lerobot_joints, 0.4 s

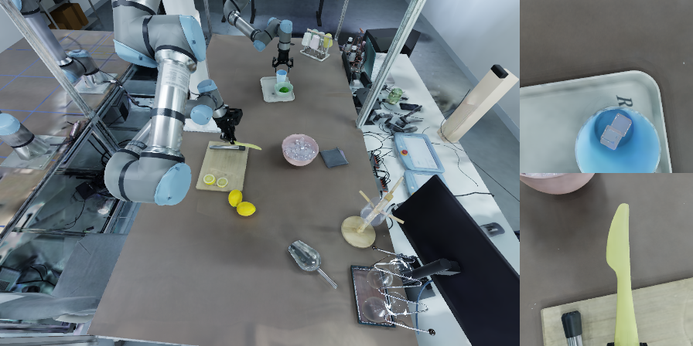R joints 7 -106 142 -83 78 96, 233 -352 168, 27 -4 -96, -18 -98 -1, 22. L joints -49 -102 -102 -100 -122 -143, 482 410 104, 0 0 -100, 100 3 0, 88. Camera 418 -1145 1008, -3 58 -81, 100 7 1
{"right_j1.pos": 6.6, "right_j2.pos": -106.3, "right_j3.pos": 141.8, "right_j4.pos": -82.7, "right_j5.pos": 78.0, "right_j6.pos": 96.3, "right_grip.pos": 24, "left_j1.pos": -49.4, "left_j2.pos": -102.2, "left_j3.pos": -102.4, "left_j4.pos": -99.8, "left_j5.pos": -122.2, "left_j6.pos": -142.6, "left_grip.pos": 100}

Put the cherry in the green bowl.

{"right_j1.pos": 6.6, "right_j2.pos": -106.3, "right_j3.pos": 141.8, "right_j4.pos": -82.7, "right_j5.pos": 78.0, "right_j6.pos": 96.3, "right_grip.pos": 0, "left_j1.pos": -49.1, "left_j2.pos": -101.9, "left_j3.pos": -102.5, "left_j4.pos": -100.1, "left_j5.pos": -122.1, "left_j6.pos": -140.8, "left_grip.pos": 100}
